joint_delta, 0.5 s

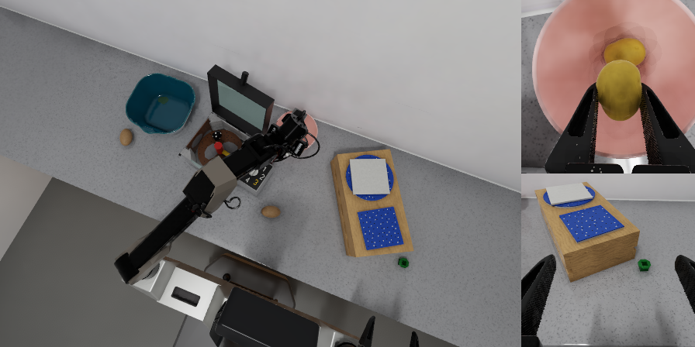R joints 0 -1 -1 0 0 -1, 131 -337 205, 99 4 -11, 4 -100 -1, 100. L joints -30 148 -138 33 12 -15, 557 71 89, 66 -12 -74, -18 -98 0, 33. Camera 204 38 907, 22 9 -97, 38 -92 0

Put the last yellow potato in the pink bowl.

L504520490480492505512
